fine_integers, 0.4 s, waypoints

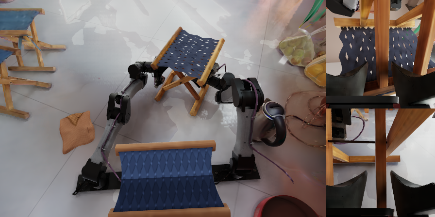R 530 -193 99, 58 81 12, 80 -59 7, 51. L 499 -53 249, -25 -95 16, 94 -28 -18, 51. Camera -141 16 850, 52 -2 -85, -6 -100 -2
52953,-19318,9924,-15262,-8492,-17828,5110,49927,-5281,24948,11991,11121,-16218,5088

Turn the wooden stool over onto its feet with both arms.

52974,-19319,9991,-15255,-8496,-17836,5194,50161,-5279,24533,11749,11311,-16364,5198
